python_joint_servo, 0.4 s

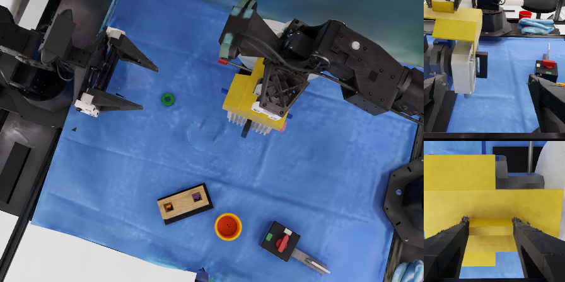R joints -10 12 -18 -1 83 -5, 72 -13 283, 7 25 -96, 100 -7 5, 35. L joints -1 -59 70 -1 -6 -1, -5 189 283, -1 -99 -10, -100 1 1, 69. Camera -185 8 911, 19 6 -98, 31 -95 0
right.servo_j([-0.176, 0.215, -0.323, -0.018, 1.452, -0.093])
right.gripper.move(0.035)
left.servo_j([-0.014, -1.035, 1.227, -0.012, -0.109, -0.013])
left.gripper.move(0.069)

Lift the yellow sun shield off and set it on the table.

right.servo_j([-0.127, -0.002, -0.097, -0.024, 1.413, -0.085])
right.gripper.move(0.000)
